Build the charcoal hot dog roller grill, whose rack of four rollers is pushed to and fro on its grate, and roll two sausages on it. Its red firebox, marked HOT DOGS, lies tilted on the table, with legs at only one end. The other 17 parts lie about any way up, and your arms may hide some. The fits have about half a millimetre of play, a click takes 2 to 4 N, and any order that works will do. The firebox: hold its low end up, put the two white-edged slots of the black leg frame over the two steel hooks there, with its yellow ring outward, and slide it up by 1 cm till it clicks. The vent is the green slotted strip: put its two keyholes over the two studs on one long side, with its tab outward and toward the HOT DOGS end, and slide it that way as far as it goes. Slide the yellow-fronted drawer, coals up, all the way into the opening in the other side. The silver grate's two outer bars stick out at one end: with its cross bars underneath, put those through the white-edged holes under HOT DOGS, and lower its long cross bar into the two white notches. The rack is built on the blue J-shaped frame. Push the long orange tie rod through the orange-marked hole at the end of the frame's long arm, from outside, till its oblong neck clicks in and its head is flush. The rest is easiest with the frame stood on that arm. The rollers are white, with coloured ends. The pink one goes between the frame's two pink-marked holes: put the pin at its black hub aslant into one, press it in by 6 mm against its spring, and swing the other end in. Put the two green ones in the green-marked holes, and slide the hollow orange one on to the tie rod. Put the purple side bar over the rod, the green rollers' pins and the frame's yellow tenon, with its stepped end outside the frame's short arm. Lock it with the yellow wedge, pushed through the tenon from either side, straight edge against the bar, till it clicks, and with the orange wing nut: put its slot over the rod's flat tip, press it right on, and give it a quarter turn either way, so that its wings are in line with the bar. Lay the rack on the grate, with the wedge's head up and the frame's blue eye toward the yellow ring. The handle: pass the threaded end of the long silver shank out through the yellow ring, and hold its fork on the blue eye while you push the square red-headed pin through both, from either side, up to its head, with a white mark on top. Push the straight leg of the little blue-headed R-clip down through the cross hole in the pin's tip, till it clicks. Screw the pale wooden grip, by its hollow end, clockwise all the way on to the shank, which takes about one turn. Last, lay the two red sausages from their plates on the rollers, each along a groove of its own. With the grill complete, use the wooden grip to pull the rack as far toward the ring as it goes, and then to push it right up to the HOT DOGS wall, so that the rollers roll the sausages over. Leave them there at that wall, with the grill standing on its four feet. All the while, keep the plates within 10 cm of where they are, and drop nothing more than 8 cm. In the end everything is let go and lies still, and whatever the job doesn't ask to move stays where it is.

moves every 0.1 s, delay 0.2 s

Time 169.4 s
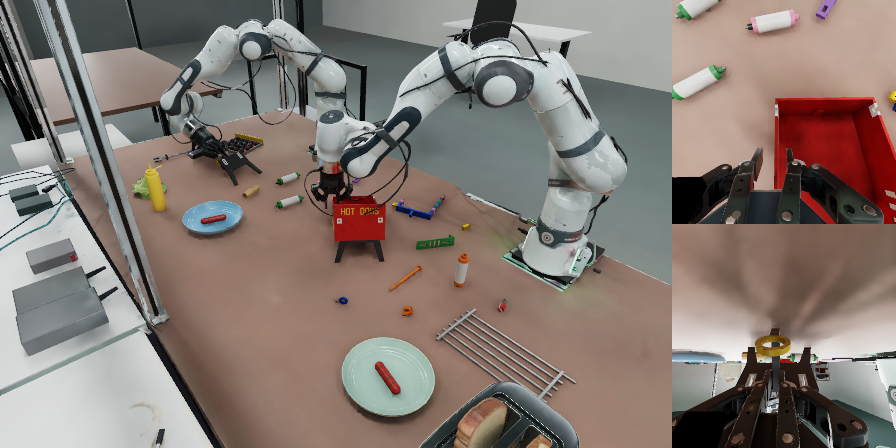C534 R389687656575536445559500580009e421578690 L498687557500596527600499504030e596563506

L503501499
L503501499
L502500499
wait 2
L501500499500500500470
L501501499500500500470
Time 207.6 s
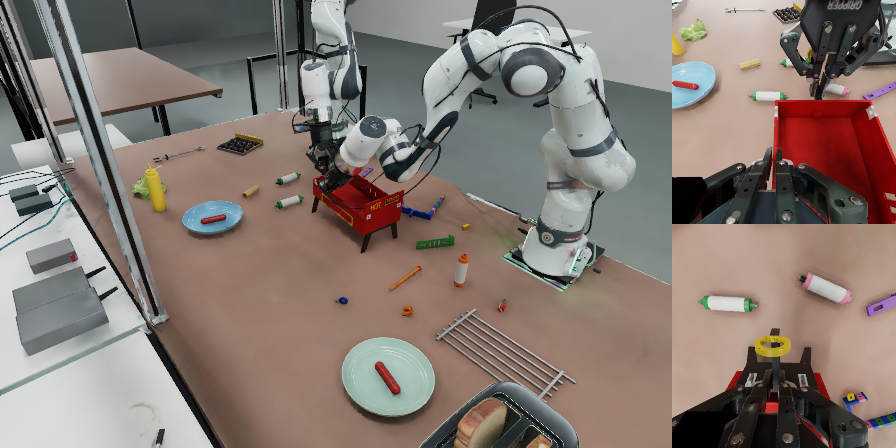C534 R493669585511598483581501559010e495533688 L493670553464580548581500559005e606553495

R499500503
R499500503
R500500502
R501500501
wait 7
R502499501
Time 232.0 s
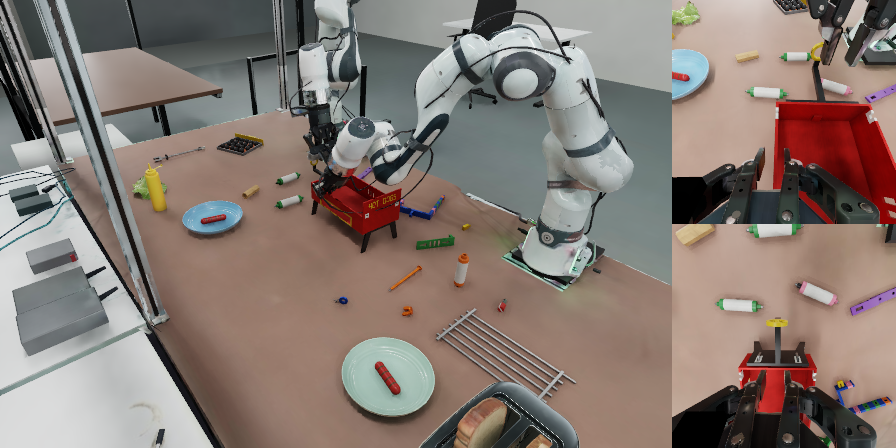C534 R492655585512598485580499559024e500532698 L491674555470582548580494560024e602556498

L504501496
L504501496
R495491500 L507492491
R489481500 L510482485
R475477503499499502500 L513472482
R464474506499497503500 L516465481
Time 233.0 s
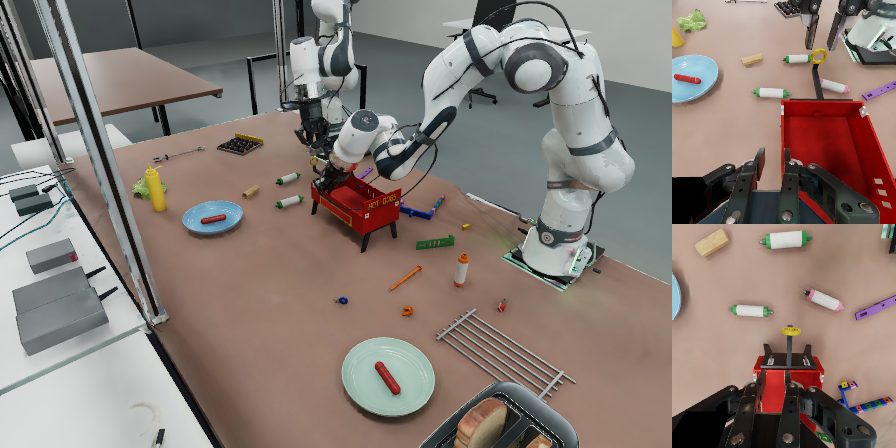C534 R484650586511598484580501560025e500532701 L492667549469583547581497559024e607551497

R458492514502496505513 L512471496
R457492516502496505500 L514469499500500498514
R456491518502496506500 L516467502500500498514
R451490521502496506500 L517463505499500498513
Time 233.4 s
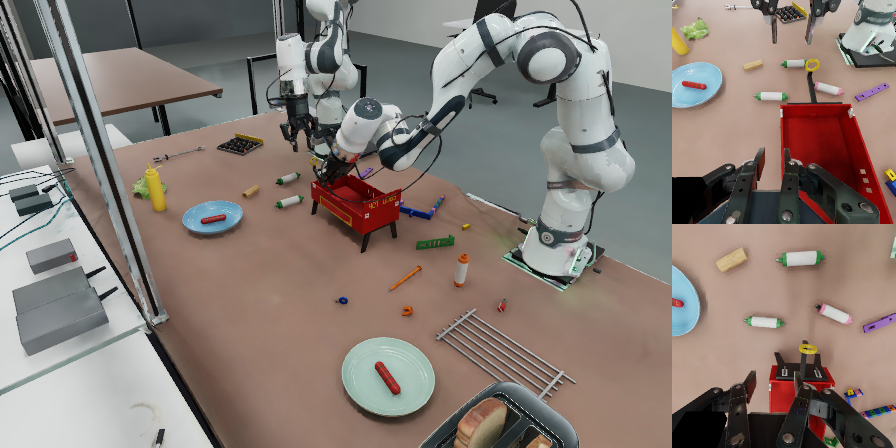C534 R472648588511598483579502561050e499532702 L494659548469583547582498558025e613547497

R459491519502497506500 L515470503
R459491522503497506500 L521474506498501497500
R458491524503496506500 L528480510497502495500
R454491527503496506500 L533481514496504494500
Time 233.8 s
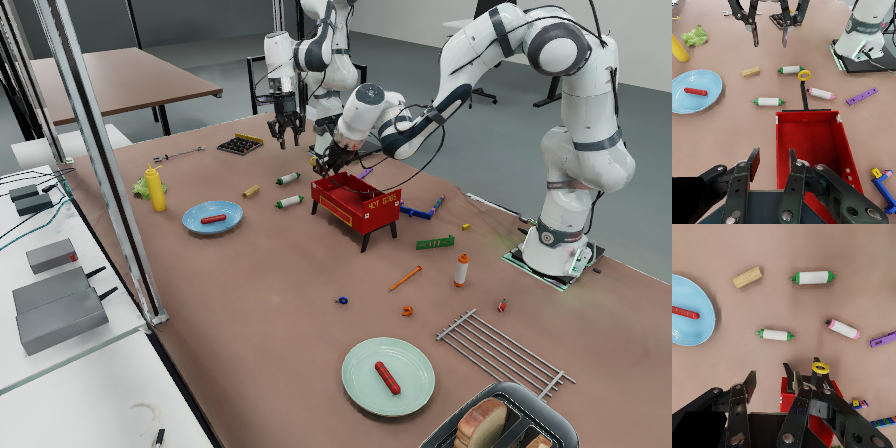C534 R461647592509598483578504563050e499532703 L496650549470583547583497556038e618544499

R461491524503496505500 L527485512497503496500
R461491526503496505500 L533488515496504496500
R460491528503496505500 L539494517494505495500
R456490532503496506500 L546497520493506493500
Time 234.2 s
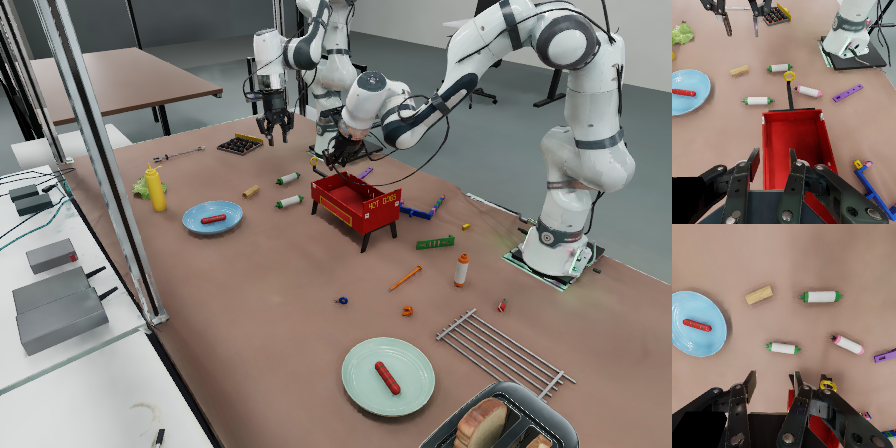C534 R451646597507598483576506564050e498532704 L502646552476585547585495552038e623541500

R463491528503497505500 L538496516494504495500
R464491531503496505500 L540495514493504495500
R464492533504496505500 L543496512492505495500
R460491537504496506500 L549497512491506494500
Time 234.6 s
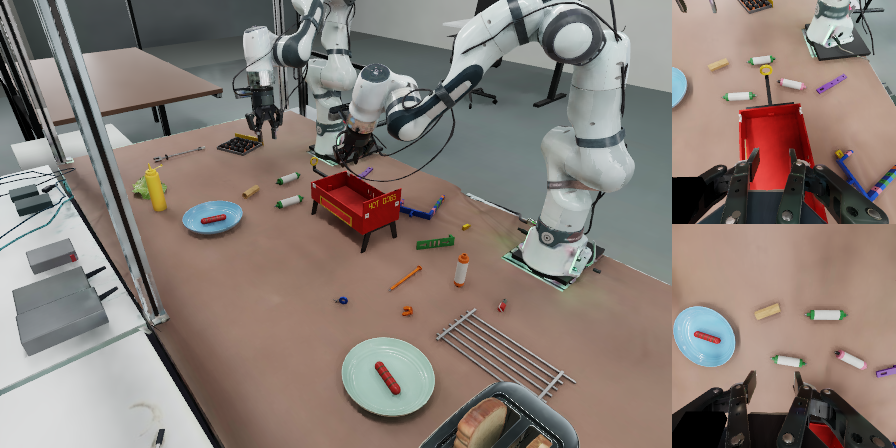C534 R440645603505599484575507566050e498532705 L512647558484589543588493546038e627539503

R467492532504497505500 L539495509493504496500
R467492535504497505500 L541495507492504496500
R467492538504496505500 L544496505491504495500
R463491542504496505500 L550497505490505495500
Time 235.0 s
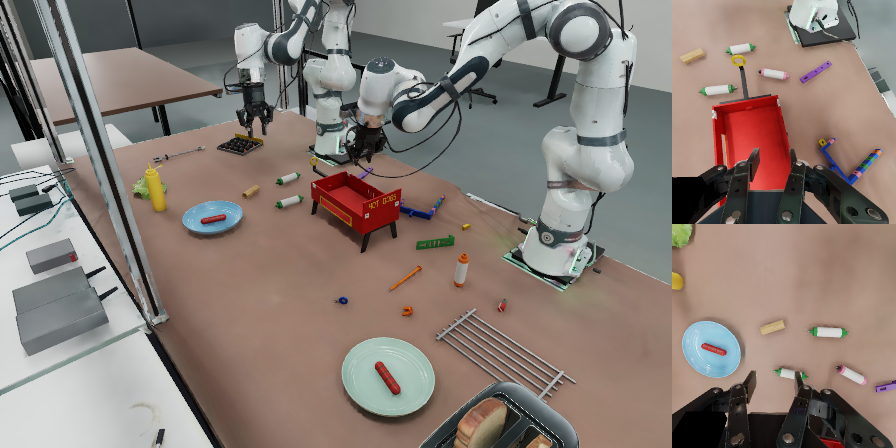C534 R431644610503599485573508567050e498532706 L523647562492592538591491540038e632538505

R470492537504496504500 L540496504492503496500
R471492539504496504500 L542495501491504497500
R472492541504496504500 L545495498490504496500
R469491546505496505500 L550496497488505496500
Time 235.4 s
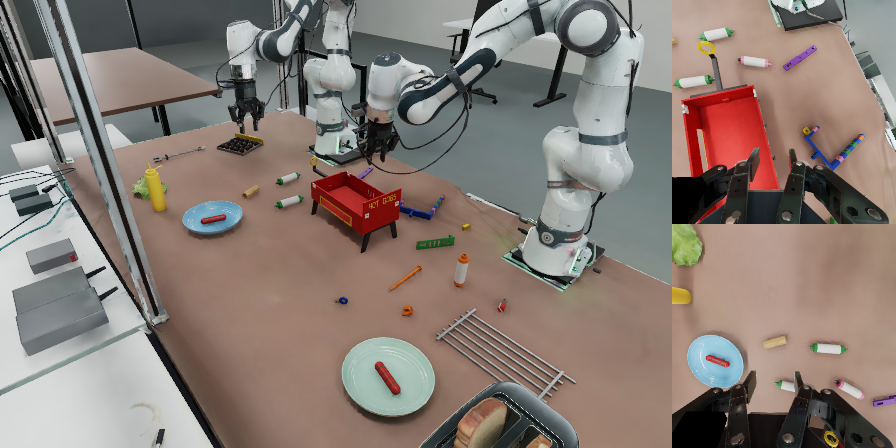C534 R422643618502599485572509569050e498532707 L534648564499595531593489535038e638536507

R474492539504497504500 L540495497490503497500
R475493542504497504500 L541495495490503498500
R476494544505496504500 L543495492489503498500
R473495550505496504500 L548495489487504498500
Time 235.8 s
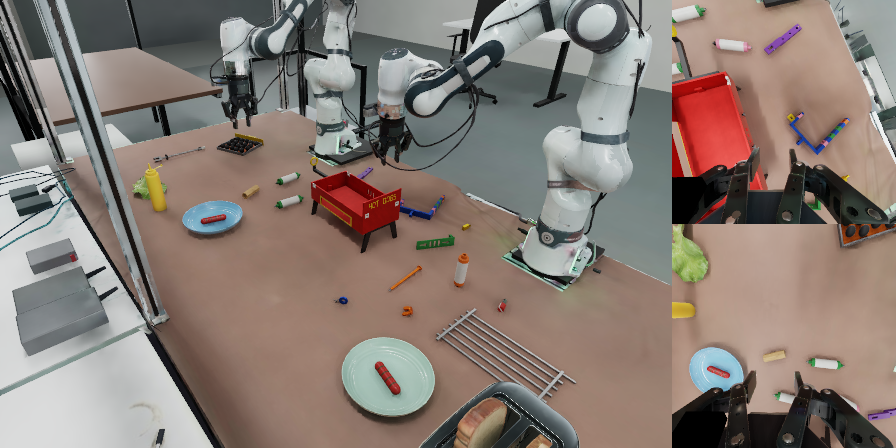C534 R414642626501599486570509571050e498532709 L546649563506597522594487531038e644535509

R479495542505497504500 L539494491489503499500
R480497544505497504500 L539493488488503500500
R481500546505496504500 L541493484487503500500
R479502551505496503500 L546494481485504499500
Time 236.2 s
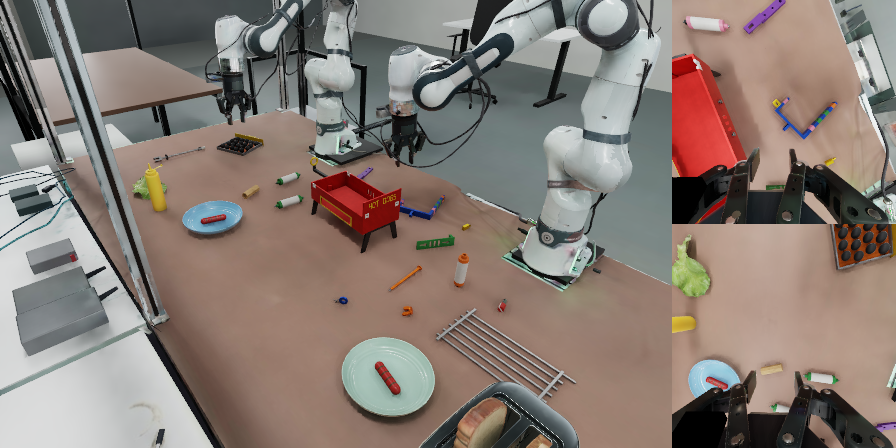C534 R408642636500599488568509572050e498532710 L557649561511599511595487527038e651534511

R483501543504497503500 L536494485488502500500
R483503544504497503500 L535493482488502502500
R484505546505496504500 L536492478487502502500
R482507551505496504500 L540492474485503502500
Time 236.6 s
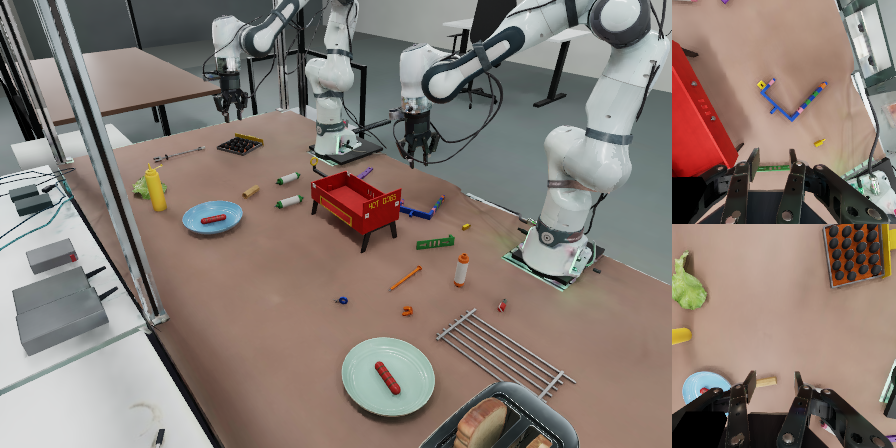C534 R402644647500599489567508574050e498532711 L568649557514599498596487524038e659534513

R485505542504496504500 L533492479488502502500
R485506543504496504500 L531491479488502504500
R486507545504496504500 L529490476487502504500
R485509551505496504500 L531490472485503504500
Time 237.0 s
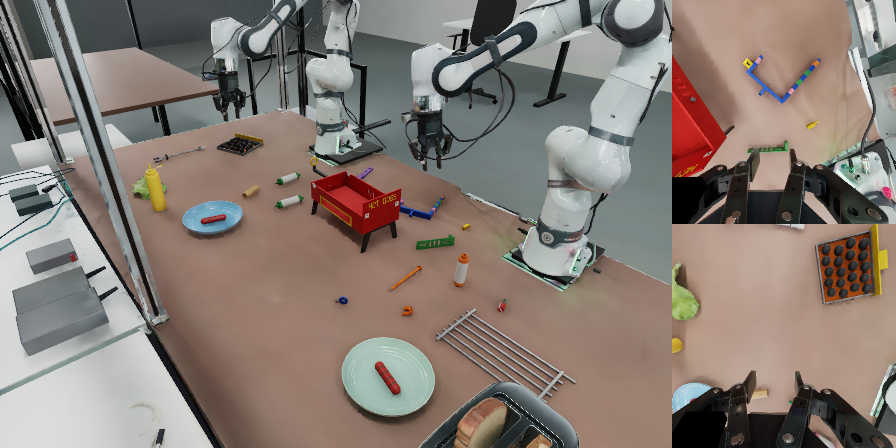C534 R399646657500600491565507576050e498532712 L578648551515598486597489522038e668535514

R487507543504497504500 L525491478488502504500
R488508545504496503500 L521494481490502505500
R489509546504496503500 L517497482491501505500
R489511552505495503500 L516500480490501505500
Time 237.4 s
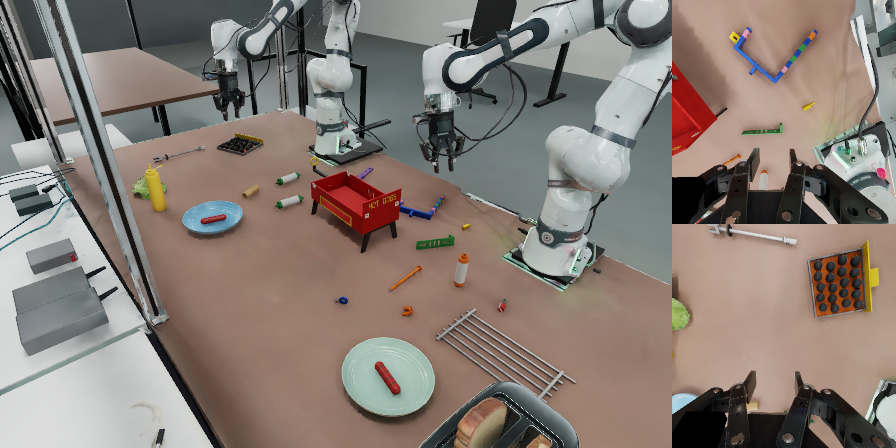C534 R396649668499600492563507577050e498532713 L585647544513596474598492521038e676536515

R490508544505496503500 L513500485492501505500
R492509545505496503500 L509508489494501504500
R493510547505496503500 L505515492495501504500
R494512552505496502500 L501522494496501505500
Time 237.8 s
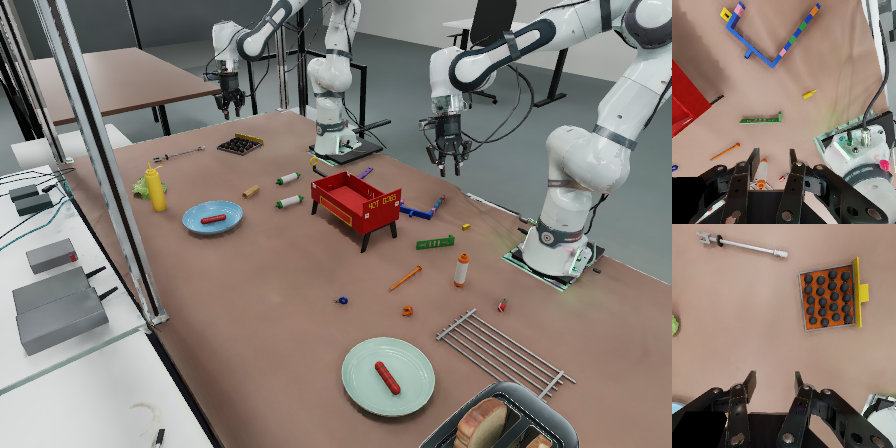C534 R394652679499600492561506579050e498532714 L589649539511593466598496520038e680537515

R495510544505496502500 L499519496497500505500
R496510546505496502500 L498527499498500503500
R497511548505495502500 L496534502
R499513553505495502500 L494543504
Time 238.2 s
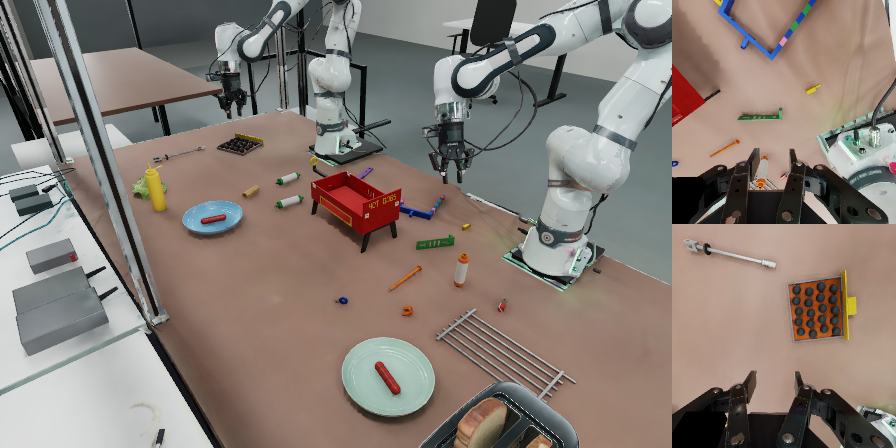C534 R394655690499600493559506580050e498532715 L590654536508592461598499519038e680537516

R498511545505496502500 L495536505
R501512546505496501500 L498537505
R503512547505495501500 L499536506
R504514553506495501500 L500538505
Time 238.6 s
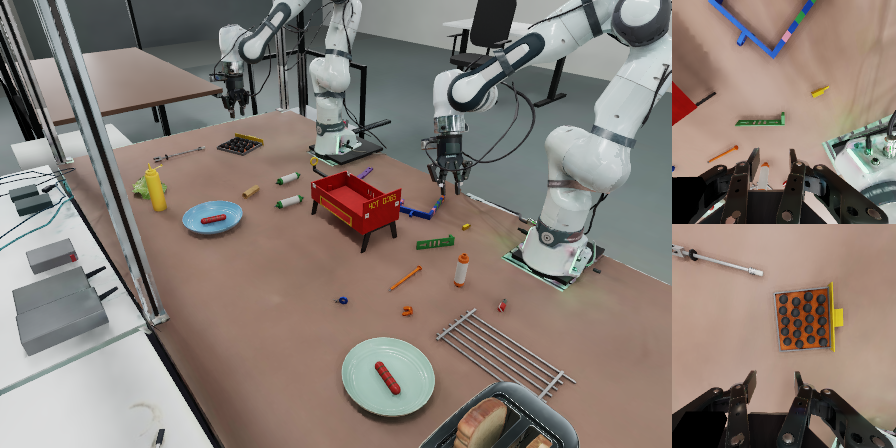C534 R394658701499600494557506582050e499533716 L589664536507591460598501519038e674536517

R502511544505496501500 L501529505
R505512545505496501500 L503528505
R506512544505495500500 L502526505503499500500
R508513546506495500500 L502525505
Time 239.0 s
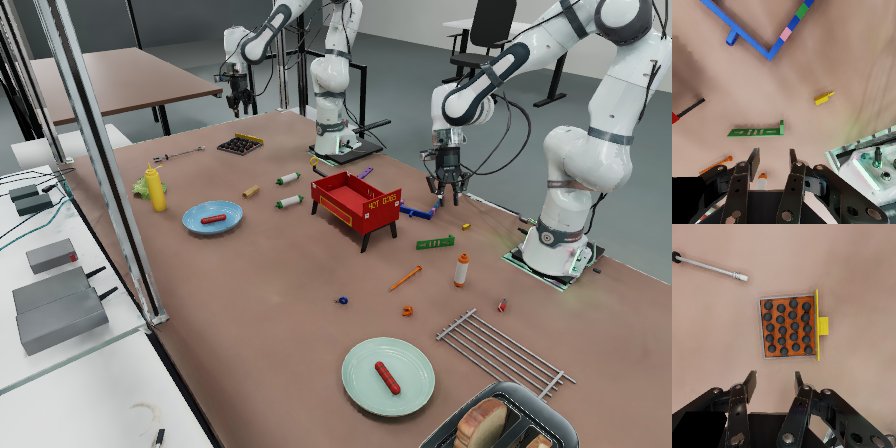C534 R397661712499600495555505583050e500533717 L590673536508591460598500519038e665535517

R505510538505496500500 L502519505
R505509534505497500500 L502516505
R504508531505497500500 L501513505
R504508530506496500500 L500511505
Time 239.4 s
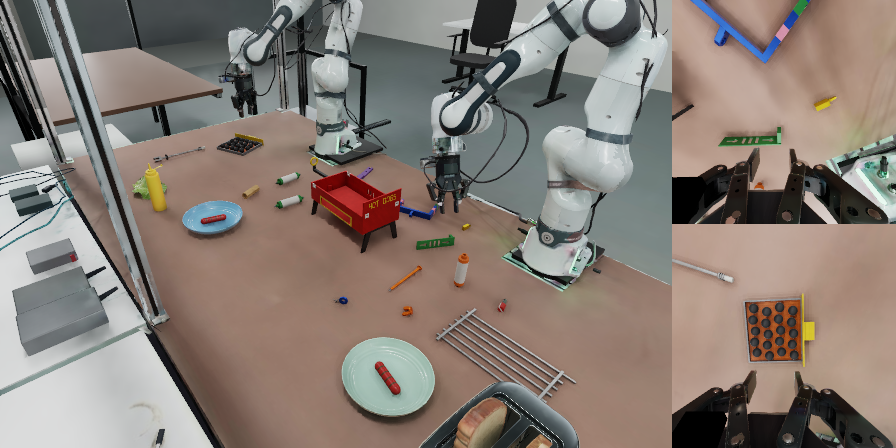C534 R399664721500600495553505585050e500533718 L591679536508592461598499519038e658535517

R504508529505496500500 L500510504
R503507527505497500500 L500509504
R503506525505497500500 L500507504
R502505524505497501500 L499505504
